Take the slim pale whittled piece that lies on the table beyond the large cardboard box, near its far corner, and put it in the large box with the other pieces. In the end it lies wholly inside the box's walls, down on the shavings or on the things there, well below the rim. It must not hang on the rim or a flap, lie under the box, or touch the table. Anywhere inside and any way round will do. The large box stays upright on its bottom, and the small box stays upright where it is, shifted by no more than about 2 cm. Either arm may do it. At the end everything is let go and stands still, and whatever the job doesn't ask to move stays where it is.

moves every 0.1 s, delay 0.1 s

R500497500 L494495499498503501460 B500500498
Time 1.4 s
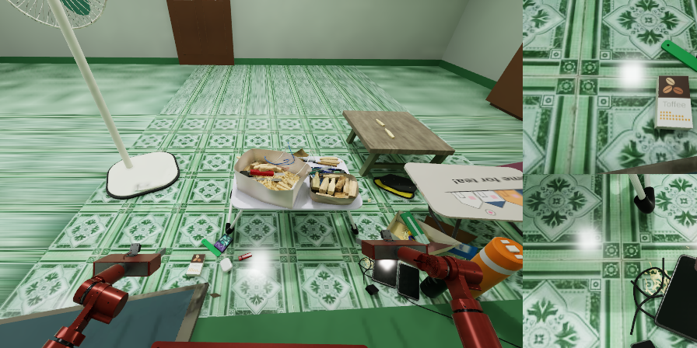C539 R601684375500570571600500501094e605639253 L399690367499566575600499502094e394642241 E500539

R496493500 L493491497497505500460
R496486500 L480481494494510502472
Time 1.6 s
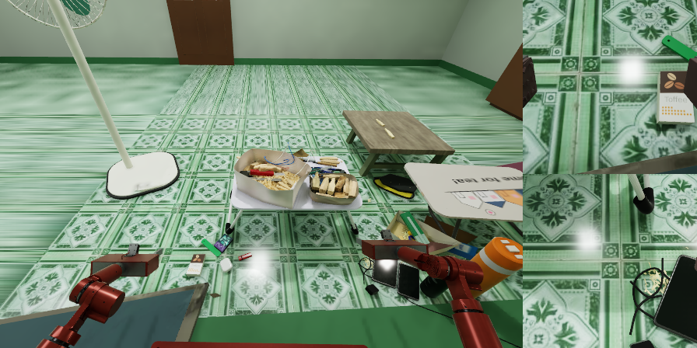C539 R601683374500570571600499501094e606639253 L397689366500568573600500499069e390641242 E500539

R496480500 L469472492491515504490
R496478500 L462467491490517505495
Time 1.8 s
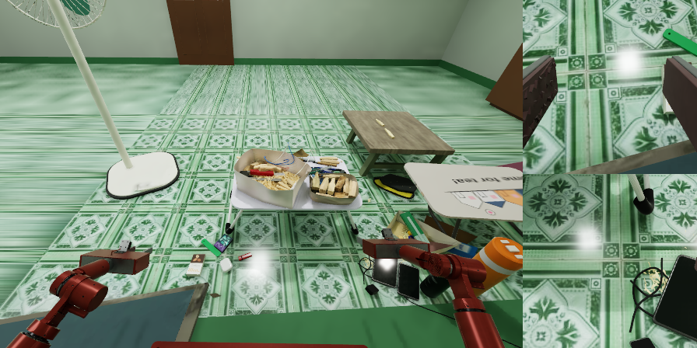C539 R601680374500571571600499501094e606639253 L391684364505572569599503490054e377637244 E500539

R496477500 L459465491489517505500
R496477500 L460465491489517505500
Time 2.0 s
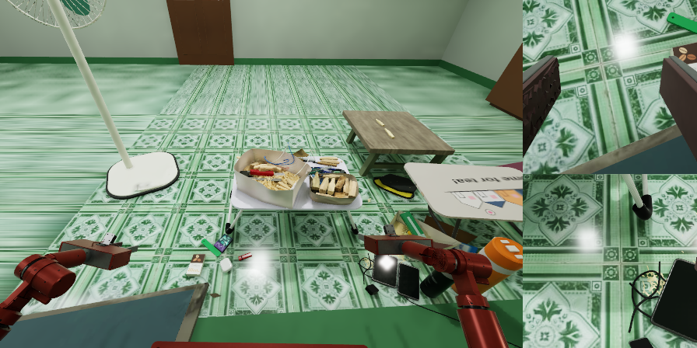C539 R601675374500571571600499501094e606639255 L382676362510577563597506477052e360628249 E500539

R496477500 L461466490489517504500
R497476500 L459464491489516504500
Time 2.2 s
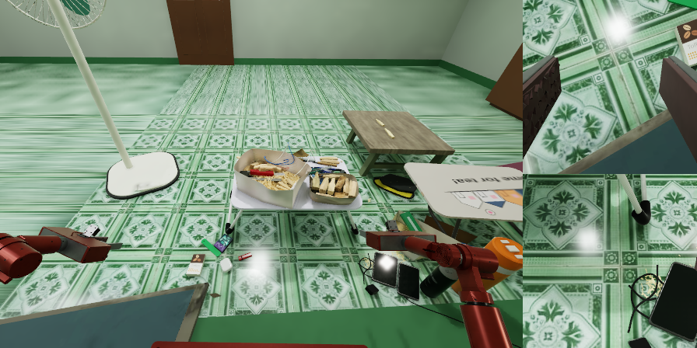C539 R601670374500571571600499501094e606638256 L374668361515582555593508463052e346615254 E500539

R497476500 L459464491489516504500
R496477500 L460463491490517504500
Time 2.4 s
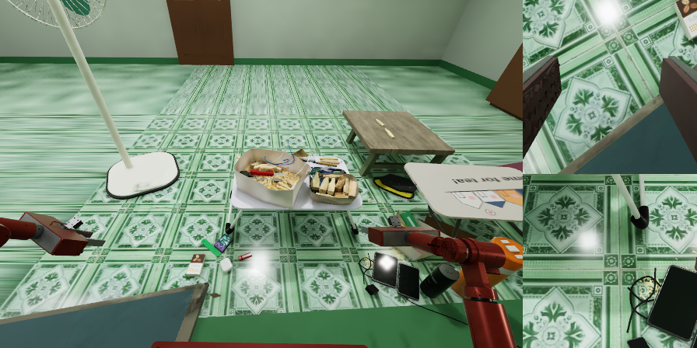C539 R601665374500571571600499501094e606638258 L364660359518587545587508451052e336602258 E500539

R496477500 L459462492491516505500
R497479500 L464466494491514504500
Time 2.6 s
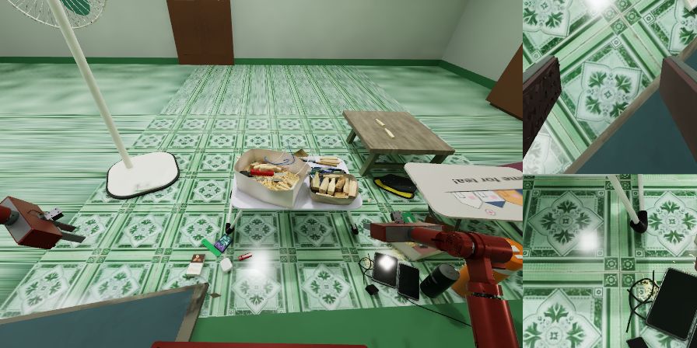C539 R601660374500571571600499501094e607637260 L354652357519591536579508439052e332591263 E500539

R497481501 L471472495492512502500
R496487500 L481480497495508501500
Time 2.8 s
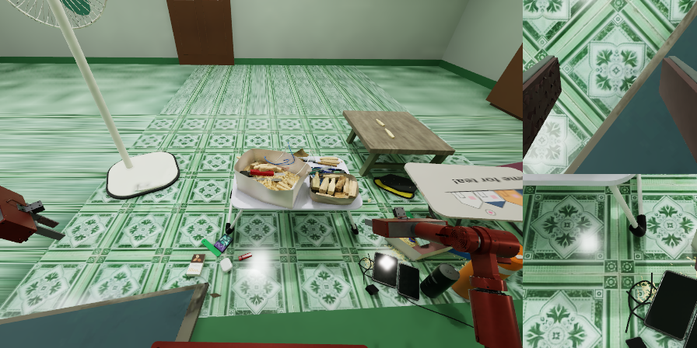C539 R601655374500571571600499501094e607636263 L345645355518594528572507431052e330584267 E500539

R496492500 L491489499497505500500
R496497500 L498496501
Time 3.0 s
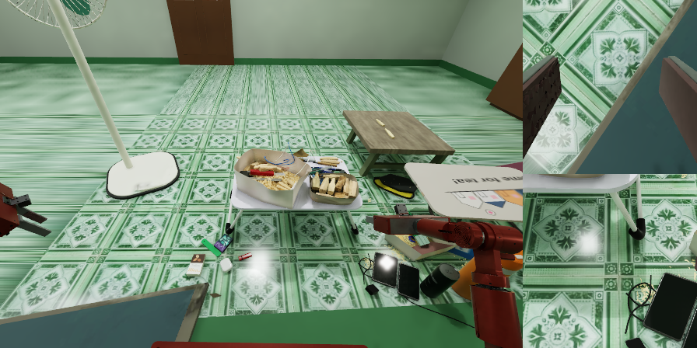C539 R601653374500571571600499501094e607636264 L341640354518596524568506427052e330580270 E500539

R497500500 L503501501
R497501500 L504502501
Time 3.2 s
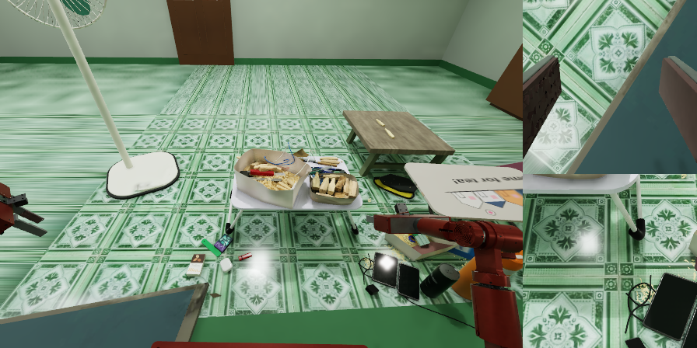C539 R601652374500571571600499501094e607636265 L340640354518596522567505426052e331579271 E500539

R496500500 L504502501
R496500499 L504502501
R496500499 L504502501
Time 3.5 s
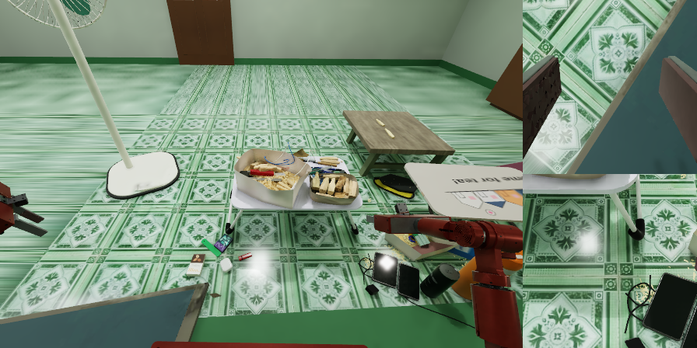C539 R601652374500571571600499501094e607636265 L340640354518596522567505426052e331579271 E500539

R498500500 L502501501
L501501500
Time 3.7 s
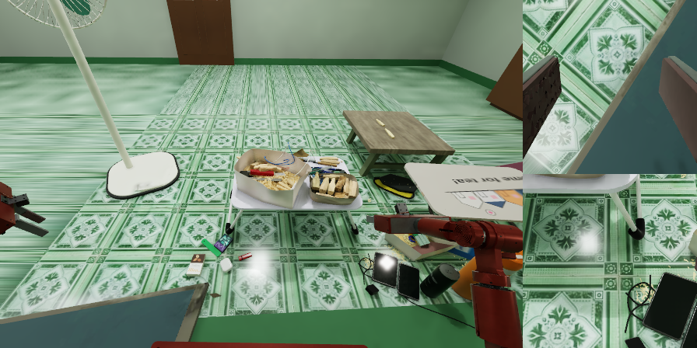C539 R601652374500571571600499501094e607636265 L340640354518596522567504426052e331579271 E500539

hold
B505500494
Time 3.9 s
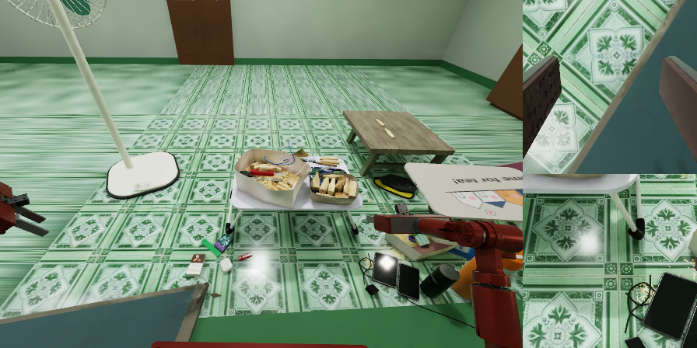C539 R601652374500571571600499501094e607636265 L341640354519596522567504426052e331579272 E500539

B509501489
B514501484
B516502481
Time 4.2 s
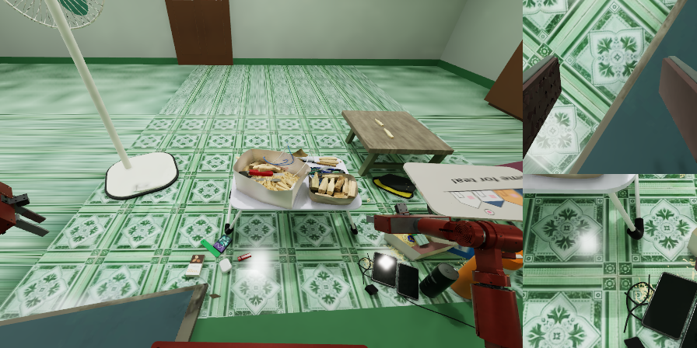C539 R601652374500571571600499501094e607636265 L341640354519596522567504426052e331579271 E500539

B517502480
B517502480
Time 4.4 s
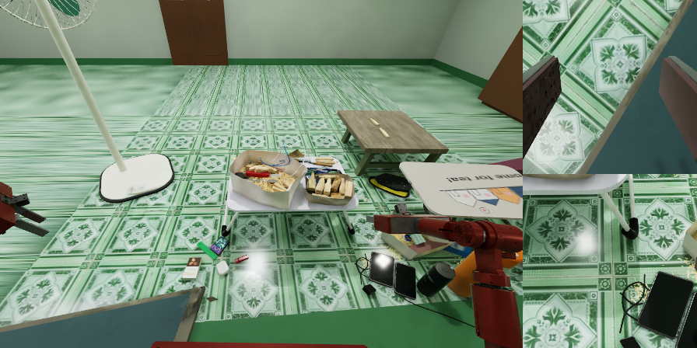C539 R601652374500571571600499501094e607636265 L341640354519596522567504426052e331579271 E500539

B517502480
B517503480
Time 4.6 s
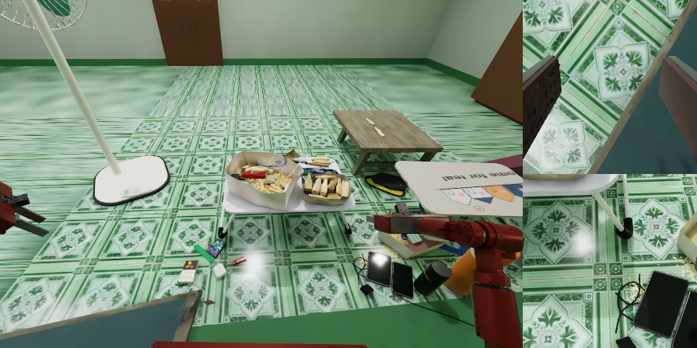C539 R601652374500571571600499501094e607636265 L341640354519596522567504426052e331579271 E500539

B517503480
B517503480
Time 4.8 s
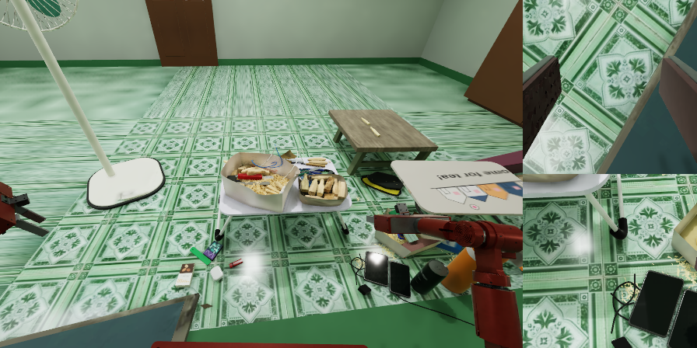C539 R601652374500571571600499501094e607636265 L341640354519596522567504426052e331579271 E500539

B517503480
B517503480
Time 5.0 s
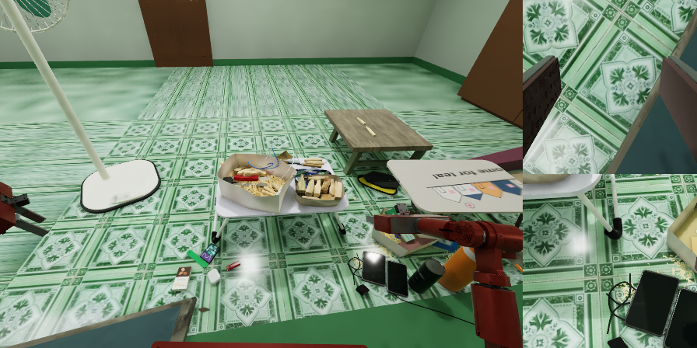C539 R601652374500571571600499501094e607636265 L341640354519596522567504426052e331579271 E500539

B517503480
B517502480
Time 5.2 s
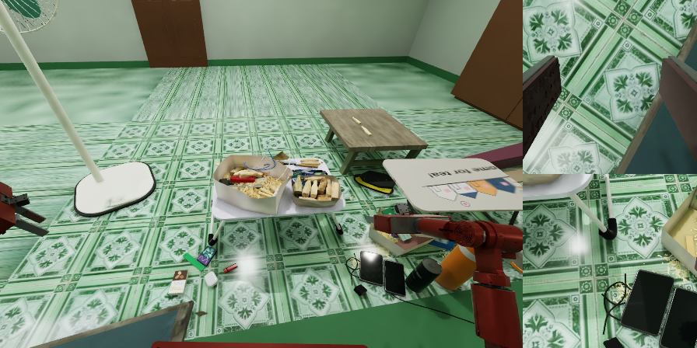C539 R601652374500571571600499501094e607636265 L341640354519596522567504426052e331579271 E500539

B517502480
B517502480
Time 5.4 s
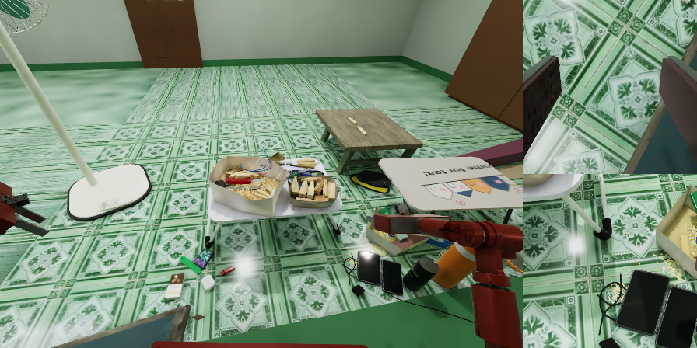C539 R601652374500571571600499501094e607636265 L341640354519596522567504426052e331579271 E500539

B518502480
B518502480
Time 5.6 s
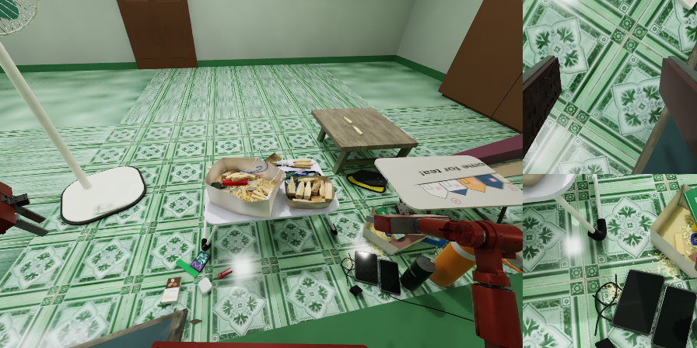C539 R601652374500571571600499501094e607636265 L341640354519596522567504426052e331579271 E500539

B518502480
B517502480
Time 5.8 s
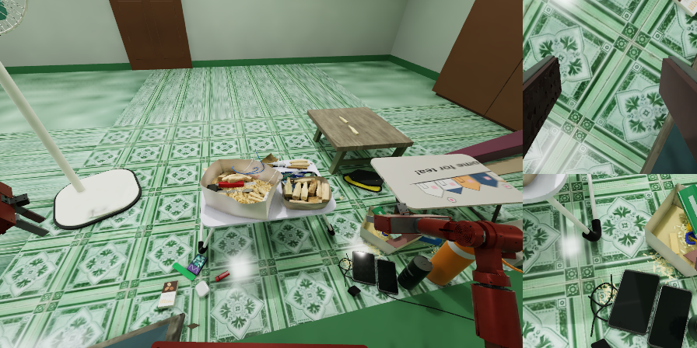C539 R601652374500571571600499501094e607636265 L341640354519596522567504426052e331579271 E500539

B517502480
B517501480
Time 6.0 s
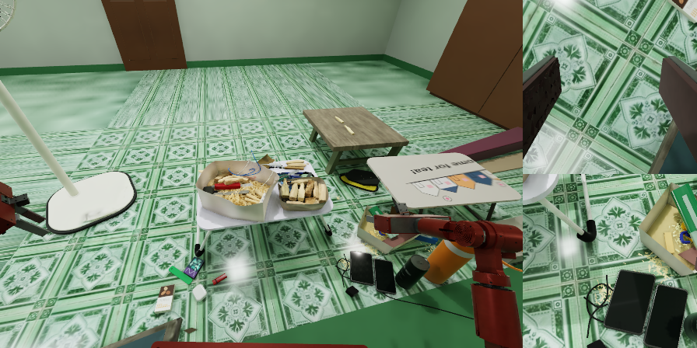C539 R601652374500571571600499501094e607636265 L341640354519596522567504426051e331579271 E500539

B517501480
B517501480
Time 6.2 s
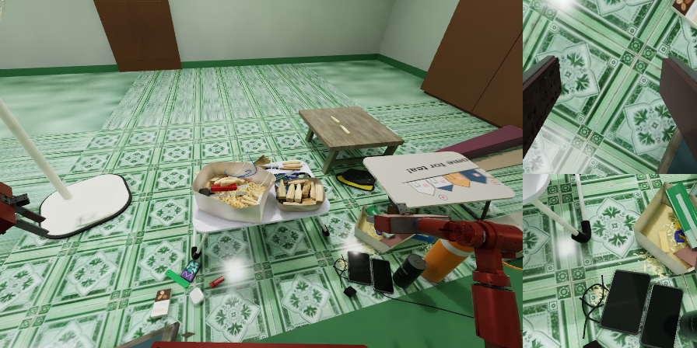C539 R601652374500571571600499501094e607636265 L341640354519596522567504426051e331579271 E500539

B517501480
B518501480
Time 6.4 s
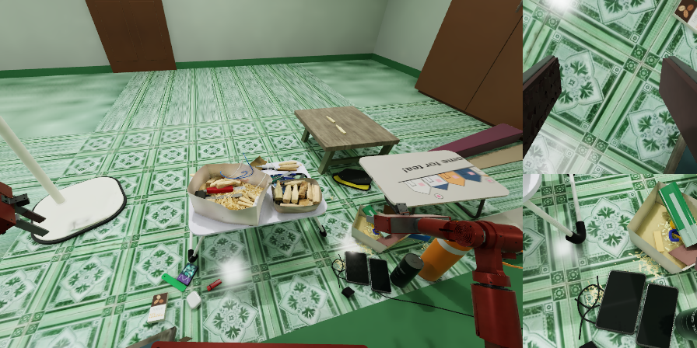C539 R601652374500571571600499501094e607636265 L341640354519596522567504426051e331579271 E500539

B518501480
B518500480
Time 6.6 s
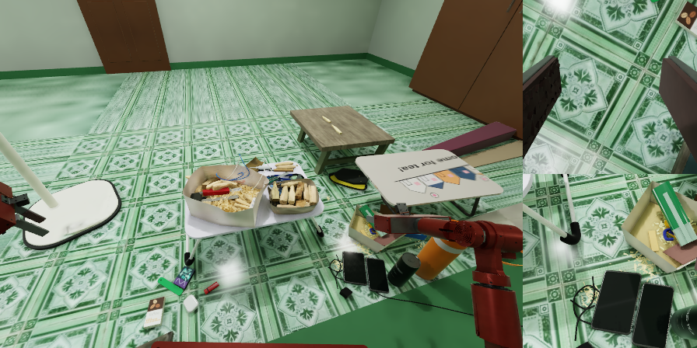C539 R601652374500571571600499501094e607636265 L341640354519596522567504426051e331579271 E500539

B518500480
B517500480
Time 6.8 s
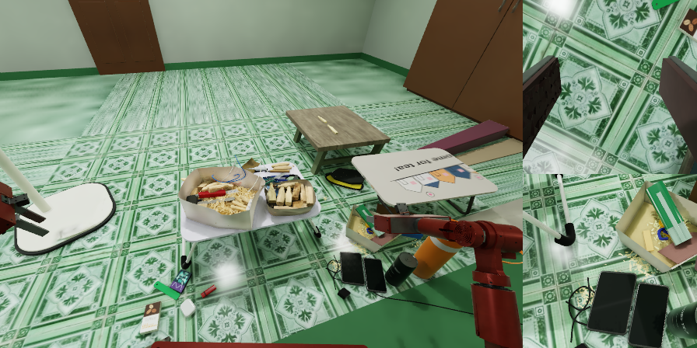C539 R601652374500571571600499501094e607636265 L341640354519596522567504426051e331579271 E500539

B517501480
B517501480
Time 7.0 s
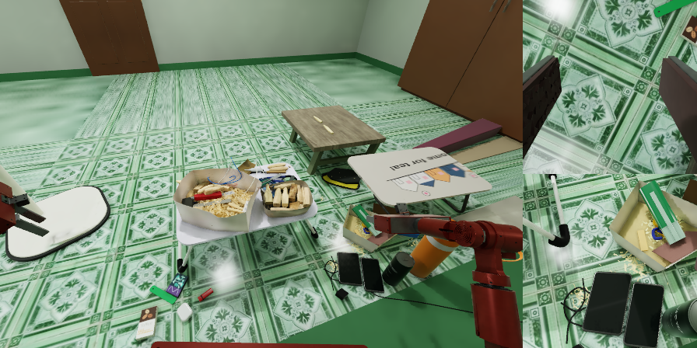C539 R601652374500571571600499501094e607636265 L341640354519596522567504426051e331579271 E500539

B517501480
B518501480
